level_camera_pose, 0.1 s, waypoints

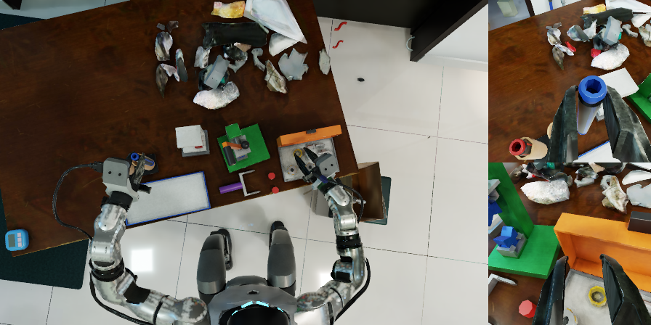R 162 1060 135, -54 28 79, 84 15 52, 26. L -249 884 105, 19 41 89, 98 0 -20, 18. Camera 1189, 0 99 10, 100 0 0
R541765284446528579584515552026 L438721276519541589598500480018

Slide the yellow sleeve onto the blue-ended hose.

R545762285464539585593505538026 L438721276518541589598501480000
